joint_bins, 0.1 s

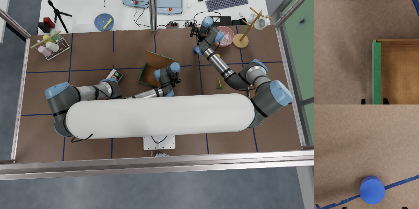R joints 63 -45 58 -78 128 -34, 745 -390 116, 0 0 -100, 94 -34 0, 80. L joints -24 -161 -54 -99 -107 -230, 434 -141 35, 0 0 -100, 39 92 -1, 30. Camera -148 13 1628, 24 0 -97, -5 -100 -1

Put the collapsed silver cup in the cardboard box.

125 130 117 139 127 131 234 127 129 120 135 127 129 87
